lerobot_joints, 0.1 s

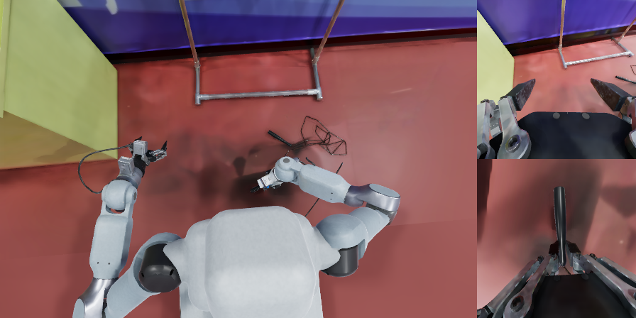R joints -43 45 -41 98 -28 -26 -55, 233 -137 46, -6 16 -99, 93 36 0, 14. L joints 105 -46 -56 -126 -46 36 7, 415 330 363, 77 -22 -60, -26 -97 2, 101. Camera 105 20 1434, 18 -2 -98, -8 -100 0
{"right_j1.pos": -42.9, "right_j2.pos": 44.9, "right_j3.pos": -41.0, "right_j4.pos": 97.9, "right_j5.pos": -28.1, "right_j6.pos": -26.2, "right_j7.pos": -55.4, "right_grip.pos": 14, "left_j1.pos": 104.9, "left_j2.pos": -45.6, "left_j3.pos": -56.0, "left_j4.pos": -125.7, "left_j5.pos": -45.5, "left_j6.pos": 36.0, "left_j7.pos": 7.3, "left_grip.pos": 100}

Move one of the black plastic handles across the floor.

{"right_j1.pos": -42.7, "right_j2.pos": 49.4, "right_j3.pos": -41.7, "right_j4.pos": 97.5, "right_j5.pos": -28.8, "right_j6.pos": -30.8, "right_j7.pos": -55.9, "right_grip.pos": 0, "left_j1.pos": 104.9, "left_j2.pos": -45.6, "left_j3.pos": -56.0, "left_j4.pos": -125.7, "left_j5.pos": -45.5, "left_j6.pos": 36.0, "left_j7.pos": 7.3, "left_grip.pos": 100}
